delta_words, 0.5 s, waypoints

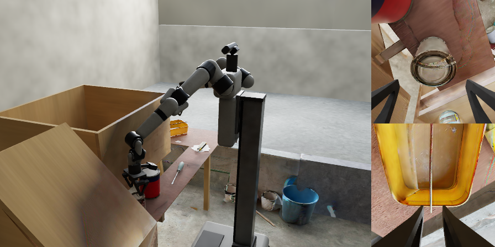R -49 772 2326, 0 100 0, -47 0 88, 25. L -227 804 1329, 0 100 0, 60 0 -80, 89. Camera 919, 0 34 94, 100 0 0

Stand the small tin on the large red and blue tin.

R right 0 open 2 L right 7 down 62 away 2 ccw 1 open 1
